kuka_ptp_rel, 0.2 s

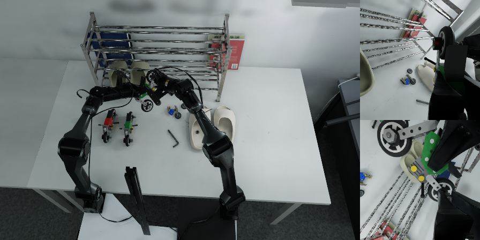R joints 33 113 -123 14 49 -115, 451 45 334, 62 59 -52, 24 49 84, 15. L joints -4 98 -81 -75 53 57, 435 94 289, 47 -81 -35, -63 -58 52, 23. Camera -349 -123 1351, 51 4 -86, 6 -100 -1

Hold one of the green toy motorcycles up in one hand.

R: PTP_REL {A1 -0.32, A2 0.07, A3 -0.13, A4 0.25, A5 0.11, A6 -0.29}
R: GRIP(0.0)
L: GRIP(0.0)
